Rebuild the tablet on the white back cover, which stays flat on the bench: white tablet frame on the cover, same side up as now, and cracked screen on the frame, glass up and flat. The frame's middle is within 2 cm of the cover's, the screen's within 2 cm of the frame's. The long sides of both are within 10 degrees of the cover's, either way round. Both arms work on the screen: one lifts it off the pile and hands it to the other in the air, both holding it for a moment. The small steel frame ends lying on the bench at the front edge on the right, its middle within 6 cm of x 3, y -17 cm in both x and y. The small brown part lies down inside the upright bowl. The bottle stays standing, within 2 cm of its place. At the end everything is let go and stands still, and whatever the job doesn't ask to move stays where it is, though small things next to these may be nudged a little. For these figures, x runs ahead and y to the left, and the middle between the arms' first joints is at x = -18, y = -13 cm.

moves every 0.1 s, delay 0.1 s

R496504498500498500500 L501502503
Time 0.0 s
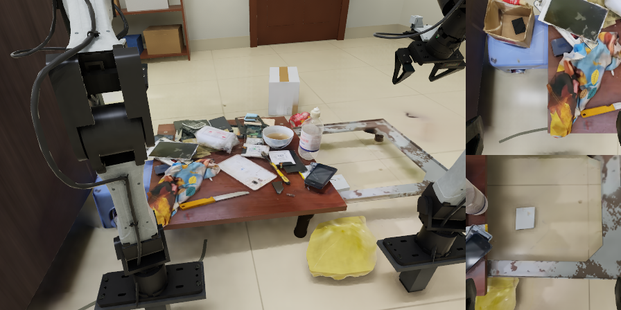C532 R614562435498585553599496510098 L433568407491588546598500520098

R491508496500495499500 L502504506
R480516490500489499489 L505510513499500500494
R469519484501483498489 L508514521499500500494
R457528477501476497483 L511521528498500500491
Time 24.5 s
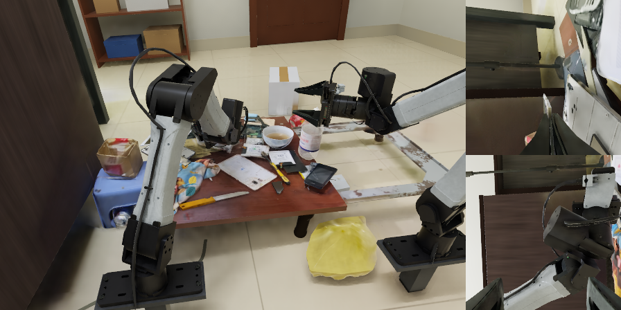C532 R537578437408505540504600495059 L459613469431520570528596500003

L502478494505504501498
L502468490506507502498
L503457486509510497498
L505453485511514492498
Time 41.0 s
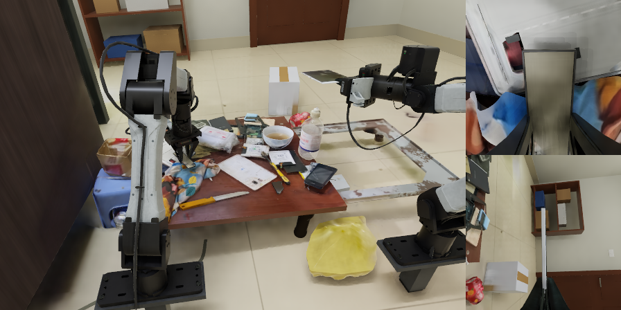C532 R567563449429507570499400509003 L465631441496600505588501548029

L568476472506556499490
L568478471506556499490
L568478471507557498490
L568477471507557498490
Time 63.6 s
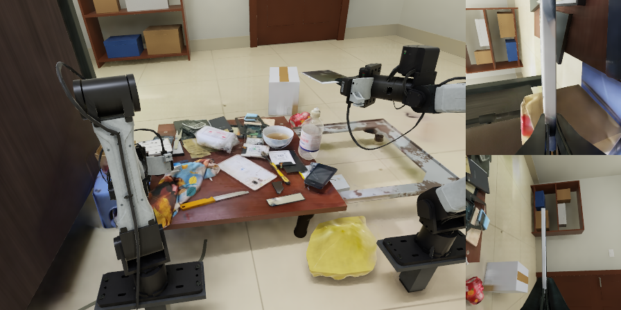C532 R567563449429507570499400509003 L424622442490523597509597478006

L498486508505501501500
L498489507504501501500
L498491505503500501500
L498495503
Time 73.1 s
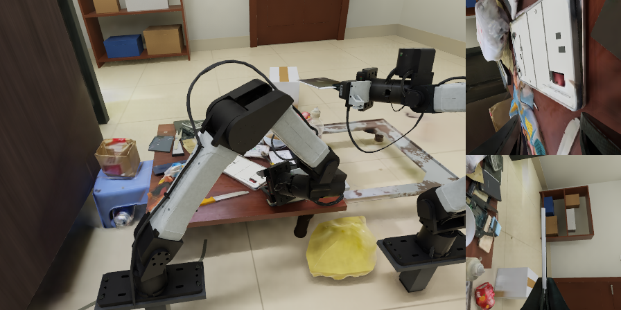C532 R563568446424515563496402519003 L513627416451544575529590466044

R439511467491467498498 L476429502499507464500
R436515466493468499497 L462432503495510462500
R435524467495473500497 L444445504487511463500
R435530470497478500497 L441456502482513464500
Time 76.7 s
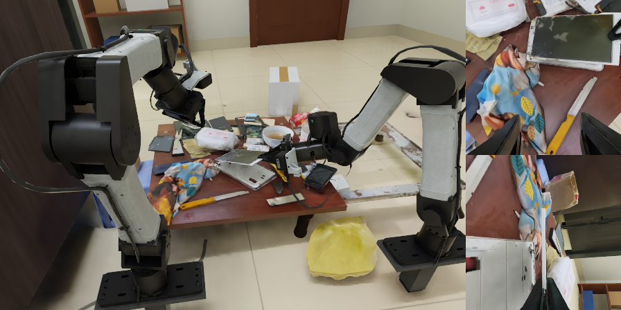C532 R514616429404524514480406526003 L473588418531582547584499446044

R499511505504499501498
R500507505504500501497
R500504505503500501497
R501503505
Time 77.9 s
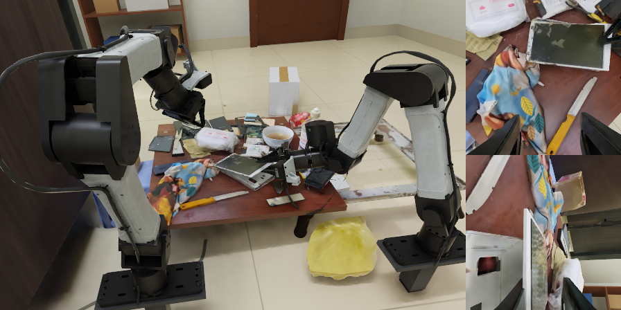C532 R513620429404524514480405523025 L473588418531582547584499446044

R500499503500500500500
R500500502499500499500
R499502503497500497509
R498503502495500496509
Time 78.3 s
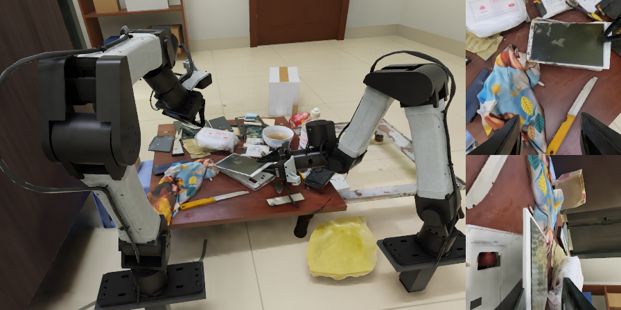C532 R514622430404526514478406525030 L473588418531582547584499446044

R497500503495500495514
R496499504494500495510
R496495504495500495513
R496491504496500496509
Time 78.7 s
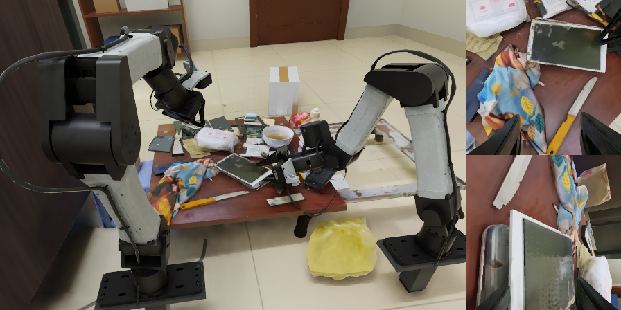C532 R513626430407535510470411534047 L473588418531582548584499446044

R500493500496501496510
R503496497497501496506
R506496493497501497500
R508496490
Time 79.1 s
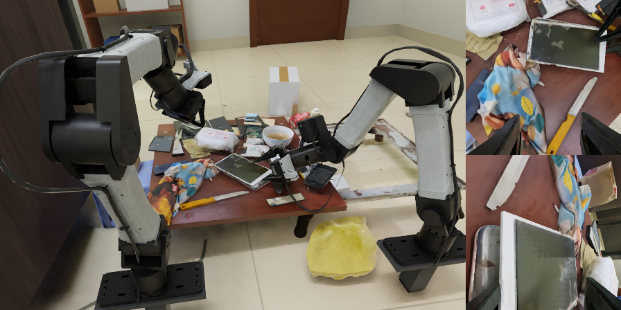C532 R514626430408539509466414538056 L473588418531582548584499446044

R510492486
R512489482
R515479482
R516472483
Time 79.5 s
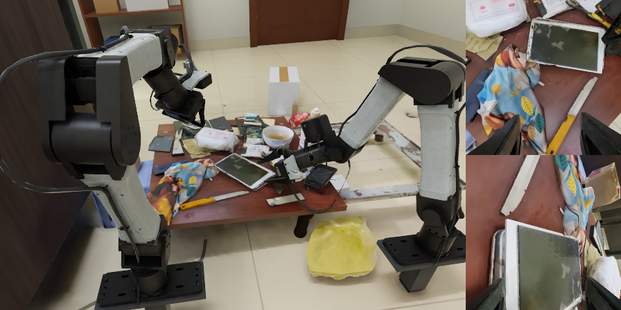C532 R517624426409541509465415539056 L473588418531582548584499446044

R521462484
R524457485
R526457487
R525460487
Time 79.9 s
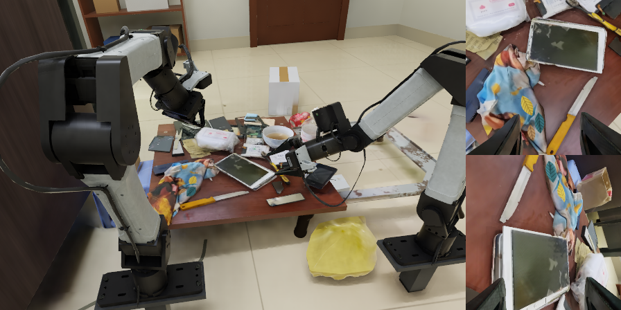C532 R523613423410542510465415540056 L473588418531582547584499446044

R519473488
R514482489
R508492491
R505496492
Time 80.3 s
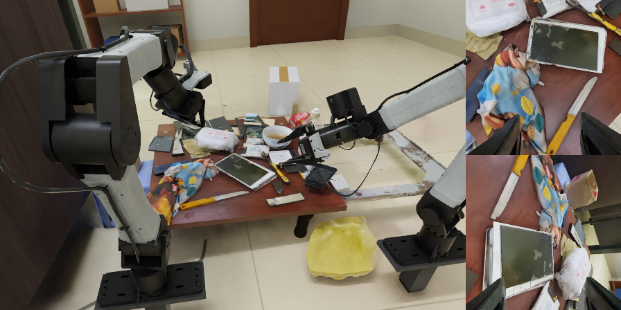C532 R529604421409541511466414539056 L473588418531582547584499446044

R503498493
R503498493
R503498493
R503498493
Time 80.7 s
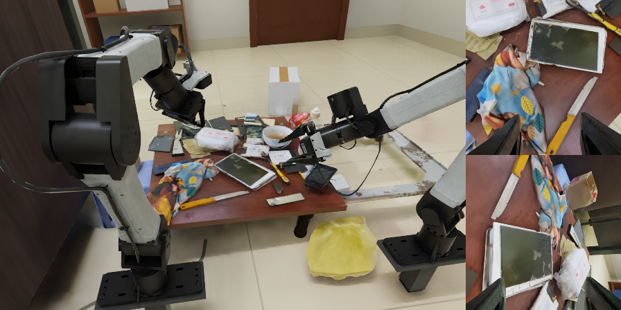C532 R529604421409541510466414539056 L473588418531582547584499446044

R502499495
R502501496
R501502497
hold
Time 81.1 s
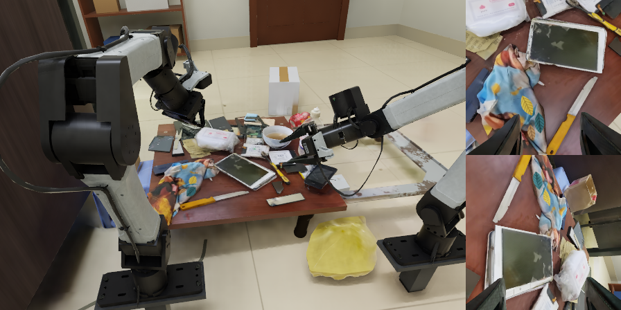C532 R530603419409540509466414539056 L473588418531582547584499446044

hold
hold
hold
hold
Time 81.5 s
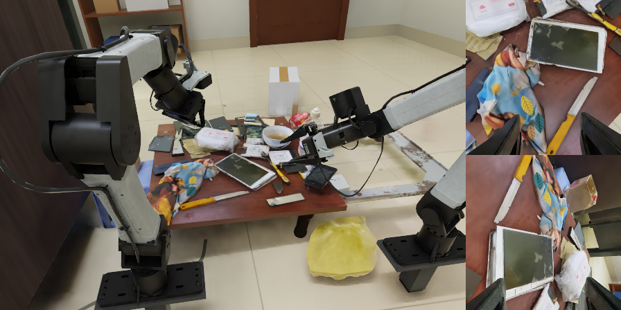C532 R530603419409540509466414539056 L473588418531582547584499446044

hold
hold
hold
hold
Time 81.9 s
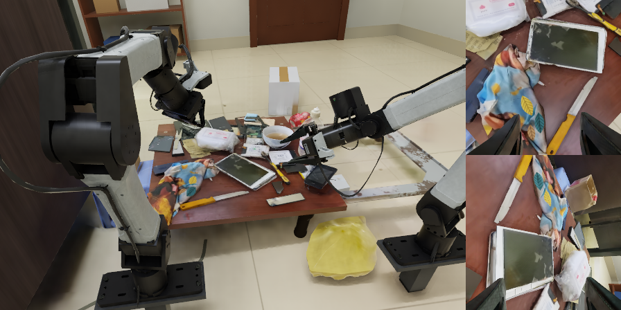C532 R530603419409540509466414539056 L473588418531582547584499446044

hold
hold
hold
hold
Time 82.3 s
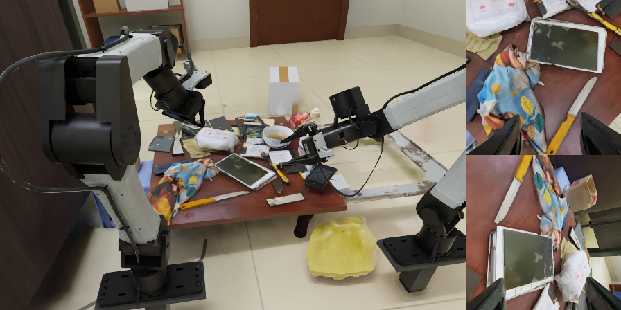C532 R530603419409540509466414539056 L473588418531582547584499446044

done
